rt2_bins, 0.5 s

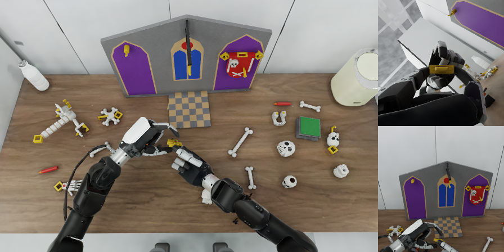R 418 45 106, 39 75 53, 66 17 -73, 39, tips -10 126 179, -7 186 173, -12 129 110, -34 125 105, -51 127 109. L 425 49 108, -22 -88 -42, 73 -43 53, 36, tips 54 127 171, 49 184 164, 41 131 105, 62 128 97, 78 128 96. Camera 149 0 849, 41 0 -91, -1 -100 0

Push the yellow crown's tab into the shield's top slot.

0 128 128 128 128 128 128 255 128 128 128 128 128 128 128 128 128 128 128 128 128 128 128 128 126 127 128 128 128 176 128 128 128 128 128 128 128 128 128 128 128 128 128 128 128
